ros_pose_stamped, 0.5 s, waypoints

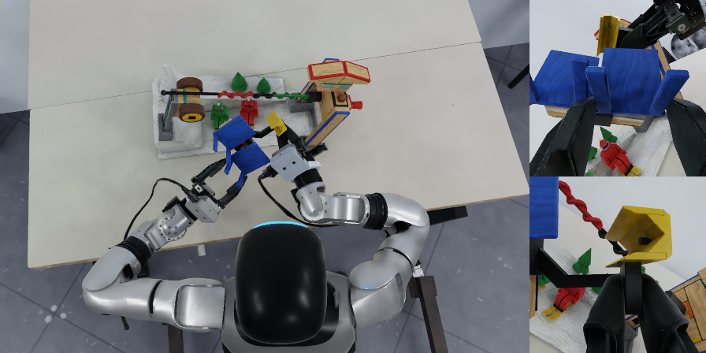R 325 -13 201, 93 36 -3, 33 -82 47, 8. L 257 84 165, 58 -78 23, -58 -59 -56, 47. Camera -32 36 1013, 31 -1 -95, -4 -100 0
right_pose: {position: {x: 0.3254, y: -0.0130, z: 0.2014}, orientation: {x: 0.650, y: 0.300, z: 0.696, w: 0.043}}
right_gripper: {position: 0.0079}
left_pose: {position: {x: 0.2566, y: 0.0845, z: 0.1645}, orientation: {x: 0.444, y: -0.436, z: 0.773, w: 0.123}}
left_gripper: {position: 0.0473}

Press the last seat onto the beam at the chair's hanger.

right_pose: {position: {x: 0.3254, y: -0.0130, z: 0.2014}, orientation: {x: 0.650, y: 0.300, z: 0.697, w: 0.043}}
right_gripper: {position: 0.0000}
left_pose: {position: {x: 0.2639, y: 0.0822, z: 0.1592}, orientation: {x: 0.443, y: -0.433, z: 0.776, w: 0.118}}
left_gripper: {position: 0.0338}
